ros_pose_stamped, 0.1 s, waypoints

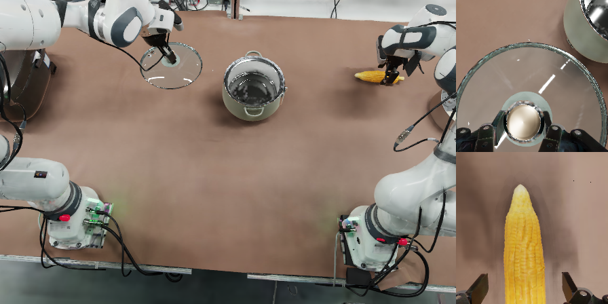R 655 -661 31, -1 3 -100, 100 -3 -1, 86. L 532 232 221, 14 -19 -97, -76 -65 1, 47. Camera -174 -28 1071, 37 2 -93, 7 -100 1
right_pose: {position: {x: 0.6552, y: -0.6611, z: 0.0306}, orientation: {x: -0.717, y: -0.697, z: -0.005, w: 0.014}}
right_gripper: {position: 0.0857}
left_pose: {position: {x: 0.5317, y: 0.2324, z: 0.2206}, orientation: {x: 0.901, y: -0.417, z: 0.106, w: 0.055}}
left_gripper: {position: 0.0472}

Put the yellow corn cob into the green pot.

right_pose: {position: {x: 0.6575, y: -0.6649, z: 0.0206}, orientation: {x: -0.723, y: -0.691, z: -0.010, w: -0.002}}
right_gripper: {position: 0.0860}
left_pose: {position: {x: 0.5263, y: 0.3122, z: 0.1806}, orientation: {x: 0.901, y: -0.415, z: 0.115, w: 0.052}}
left_gripper: {position: 0.0066}
